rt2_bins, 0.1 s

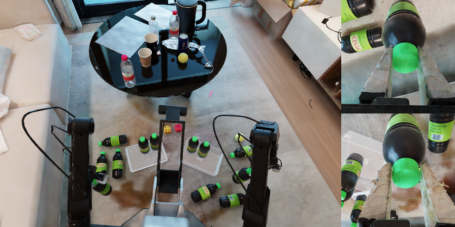R 234 -429 264, 1 8 -100, -100 -7 -1, 30. L 128 380 261, -5 -13 -99, -99 10 4, 30. Camera -80 -4 1309, 53 2 -85, 6 -100 2

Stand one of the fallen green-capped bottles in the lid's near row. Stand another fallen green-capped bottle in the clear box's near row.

0 133 140 130 127 125 160 205 137 116 127 129 130 153 207
